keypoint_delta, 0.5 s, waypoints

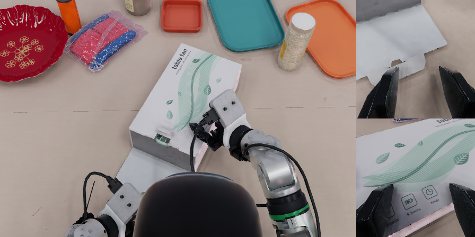R 59 720 448, -57 44 69, 77 -1 64, 59. L -60 792 281, 57 59 57, 69 4 -73, 43. Camera 815, 1 85 53, 100 -1 0

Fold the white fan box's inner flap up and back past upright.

R501506498498506493506509499 L509474551533433512535417523
